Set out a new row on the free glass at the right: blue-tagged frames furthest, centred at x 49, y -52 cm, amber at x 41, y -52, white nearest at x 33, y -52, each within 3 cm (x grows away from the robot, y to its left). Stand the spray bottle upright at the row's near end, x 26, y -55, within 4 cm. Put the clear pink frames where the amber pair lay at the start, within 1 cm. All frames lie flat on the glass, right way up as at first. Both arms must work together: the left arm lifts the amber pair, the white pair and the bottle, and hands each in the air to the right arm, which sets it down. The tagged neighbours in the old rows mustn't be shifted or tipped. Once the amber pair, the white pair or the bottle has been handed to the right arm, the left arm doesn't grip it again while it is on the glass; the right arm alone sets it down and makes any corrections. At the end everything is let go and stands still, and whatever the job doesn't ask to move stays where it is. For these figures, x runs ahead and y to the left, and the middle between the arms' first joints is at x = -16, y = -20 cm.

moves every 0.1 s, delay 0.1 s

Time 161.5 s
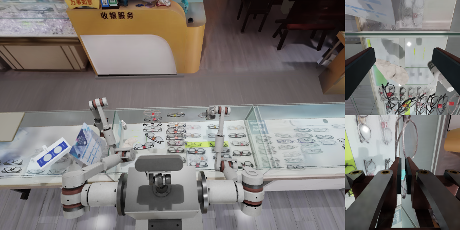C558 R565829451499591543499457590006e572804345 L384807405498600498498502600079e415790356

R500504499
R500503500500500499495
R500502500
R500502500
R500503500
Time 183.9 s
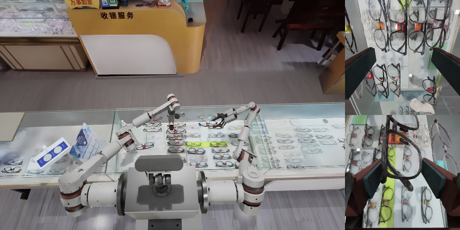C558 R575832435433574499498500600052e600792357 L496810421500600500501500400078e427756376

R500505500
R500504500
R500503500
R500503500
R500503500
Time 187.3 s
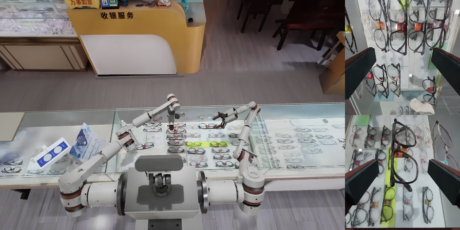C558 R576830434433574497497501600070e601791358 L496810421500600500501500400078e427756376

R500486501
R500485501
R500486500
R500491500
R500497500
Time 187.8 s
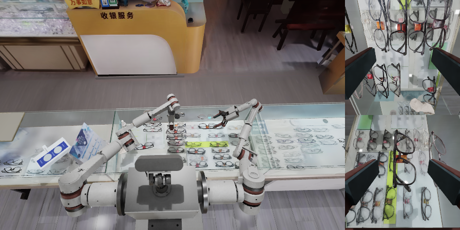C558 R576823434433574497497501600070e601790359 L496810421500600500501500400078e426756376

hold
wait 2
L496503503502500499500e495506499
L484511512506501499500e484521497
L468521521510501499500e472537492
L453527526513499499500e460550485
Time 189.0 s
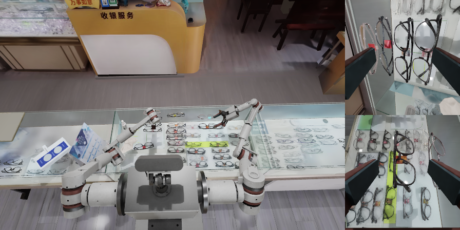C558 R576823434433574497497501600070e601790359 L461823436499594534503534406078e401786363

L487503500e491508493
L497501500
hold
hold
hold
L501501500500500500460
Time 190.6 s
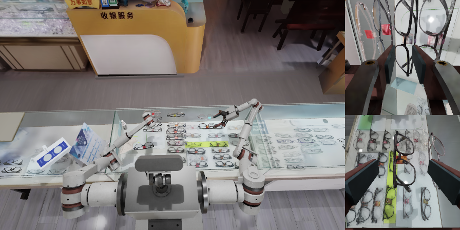C558 R576823434433574497497501600070e601790359 L456827437497592538504538408026e396792358

L500505500
L500504500
L500504500
L500503500
L500503499
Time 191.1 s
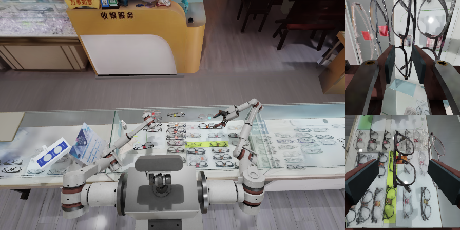C558 R576823434433574497497501600070e601790359 L456829436498592538504538408026e397793357

L500503500
L500503500
L500503500
L500503500
L500503500
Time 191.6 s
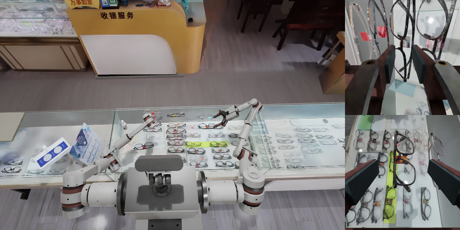C558 R576823434433574497497501600070e601790359 L456830436498592538504538408026e397793356

L500503500
L500503499
L500503499
L500503500
hold
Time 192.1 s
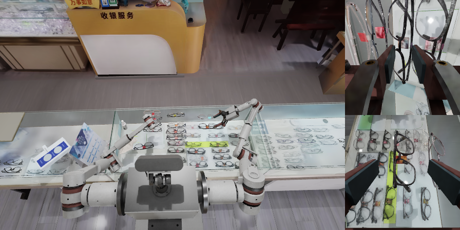C558 R576823434433574497497501600070e601790359 L457832436498592538504538408026e397794356

Le504503497
Le504503497
hold
hold
hold
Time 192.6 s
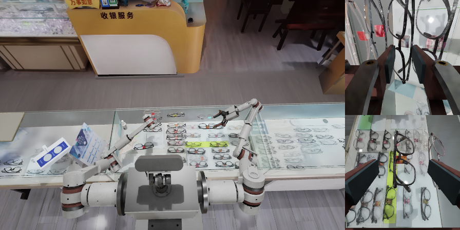C558 R576823434433574497497501600070e601790359 L456832437498592538504538408026e397794355

hold
L500500500500500500475
L500500500500500500475
L500500500500500500486
L500500500500500500491
L500500500500500500491
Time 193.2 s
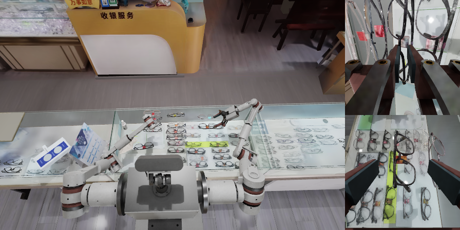C558 R576823434433574497497501600070e601790359 L456832437498592538504538408011e397794355

L500500500500500500491
L500494500
L500488500
L501486500
L501485501
L500485501
L500485501
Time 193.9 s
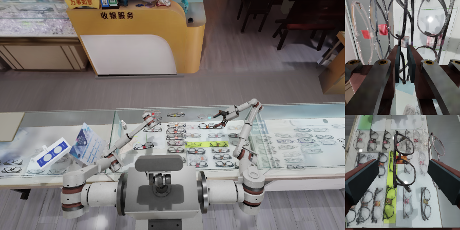C558 R576823434433574497497501600070e601790359 L456828436497593537504537407011e398793357

L500485500
L501485500
L501491501
L501497501
hold
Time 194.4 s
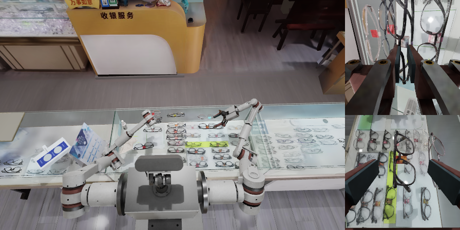C558 R576823434433574497497501600070e601790359 L456821436497593538504538407010e401790359

hold
L527498488e518498501
L583490462499502500491e558489501
L622476441499504499491e587479498
L600472449501504499492e574478495
L545484476e534488497
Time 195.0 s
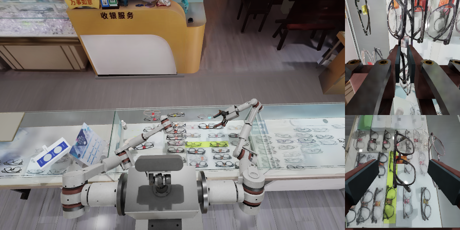C558 R576823434433574497497501600070e601790360 L490815421499593537502537407010e421786359

L508497495
hold
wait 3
R488500500500500499500e493503499
R454498499499501498500e474510496
R413494494499501497500e451517492
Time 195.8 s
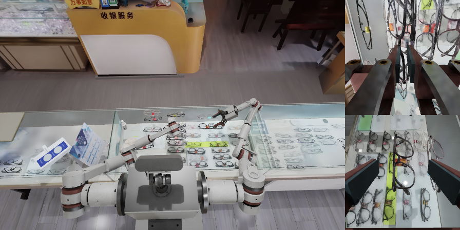C558 R571822434434575497498501600070e597791359 L497813417500593538501538407010e428783358

R383487483e436520486
R375477473501499500500e434517482
R391473469502498502500e443513481
R428479475502498503500e463507486
R471491488e485503493
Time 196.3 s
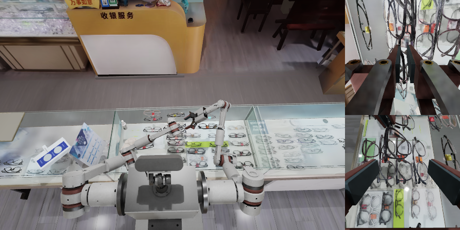C558 R517812423434575498498501600070e570798352 L497813417500593538501538407010e428783358

R494499497
hold
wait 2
R493509501e497503496
R480527501e492507489
R477531499e491508487
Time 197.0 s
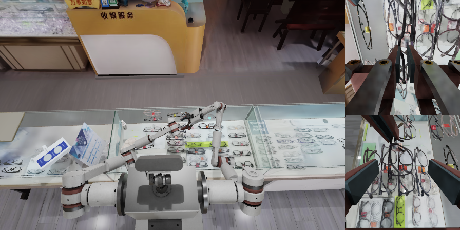C558 R511813422433574499498500600070e567799350 L497813417500593538501538407010e428783358

R488517497e495504493
R497504498
hold
hold
hold
R500500500500500500460
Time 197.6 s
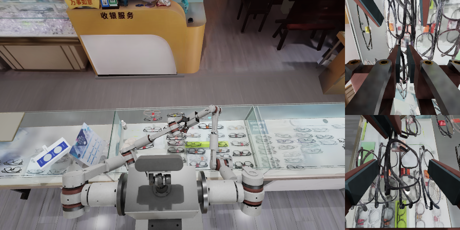C558 R506820421433575498498501600070e565801346 L497813417500593538501538407009e428783358

R500500500500500500460
R500500500500500500460
R500500500500500500460
R500500500500500500460
R500500500500500500460
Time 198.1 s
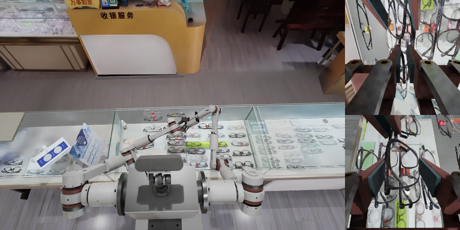C558 R506821421433575498498501600047e565801346 L497813417500593538501538407009e428783358

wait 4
L500500500500500500540
L500500500500500500540
L500500501500500500536
L500500500500500500517
hold
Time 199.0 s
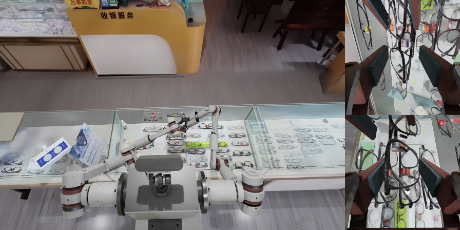C558 R507821421434575498498501600047e565801346 L497812417500593538501538407049e428783358

hold
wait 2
L500494500
L500488500
L501485501
L501485500
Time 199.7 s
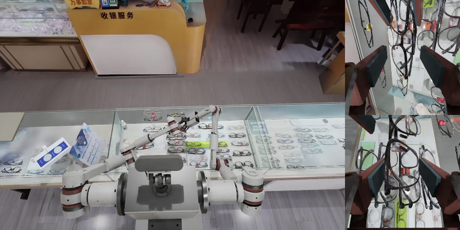C558 R507821421434575498498501600047e565801346 L496810417499593538501538407051e429782359

L501485500
L501491500e498492508
L500497500e496494506
L499499501
hold
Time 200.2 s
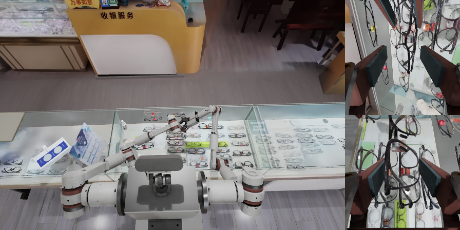C558 R507821421434575498498501600047e566801346 L496805417499593537501537407051e429779362

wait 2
R521504501e509501501
R572513501499500499490e532504501
R625518496e558505499
R650513486e571504495
R638504478500502500490e567500492
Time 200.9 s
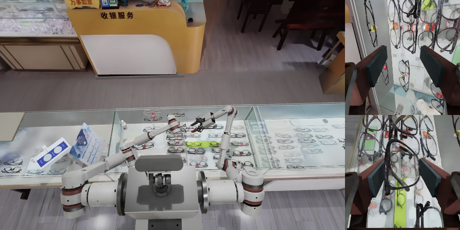C558 R542824420434575497496501600047e579802346 L496805417499593538501538407051e429779362

R591498482501502501490e545499493
R537498493e519499496
R507500498
hold
hold
